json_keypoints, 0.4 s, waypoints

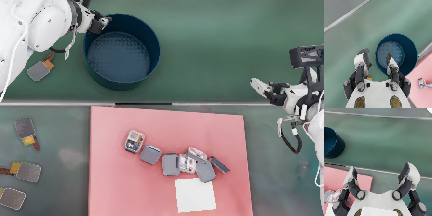R 456 -240 143, 81 12 -58, 14 -99 -1, 120. L 610 147 109, 49 -52 -70, -64 -76 12, 44. Camera 130 226 874, 32 -25 -92, -8 -97 23
{"right": {"points": [359.7, -254.5, 212.7, 446.4, -170.3, 144.2, 466.4, -309.0, 142.3]}, "left": {"points": [551.4, 209.5, 193.3, 589.2, 122.8, 112.7, 630.4, 171.6, 105.2]}}

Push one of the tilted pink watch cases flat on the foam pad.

{"left": {"points": [537.9, 205.6, 194.9, 569.7, 118.7, 112.1, 613.9, 164.3, 105.8]}}
